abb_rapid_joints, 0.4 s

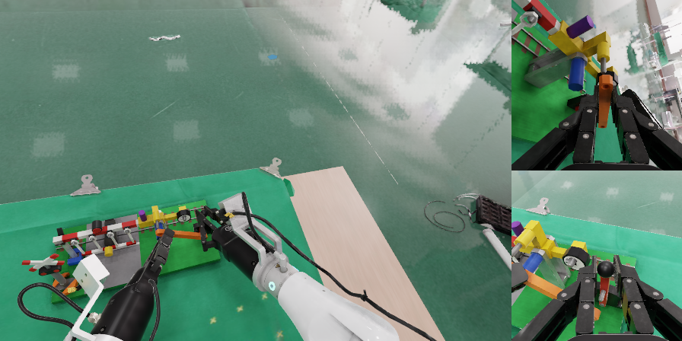R joints 46 -63 -48 73 -13 9 -35, 599 -77 130, 82 38 -42, 38 -92 -10, 18. L joints -44 71 74 -70 77 -35 -91, 554 7 135, 88 -37 -31, 6 -54 84, 13. Camera 231 -48 742, 59 -23 -77, -24 -97 9
T_ROB_R: MoveAbsJ [45.5,-63.4,-47.8,73.2,-13.2,9.2,-35.0], vmax, fine, tool0;
T_ROB_R: g_MoveTo 17.9;
T_ROB_L: MoveAbsJ [-44.1,71.4,73.6,-69.5,76.9,-35.3,-90.9], vmax, fine, tool0;
T_ROB_L: g_MoveTo 12.8;

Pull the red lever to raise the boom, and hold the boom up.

T_ROB_R: MoveAbsJ [46.0,-64.0,-49.2,73.9,-16.2,10.7,-37.4], vmax, fine, tool0;
T_ROB_R: g_MoveTo 11.5;
T_ROB_L: g_MoveTo 0.0;
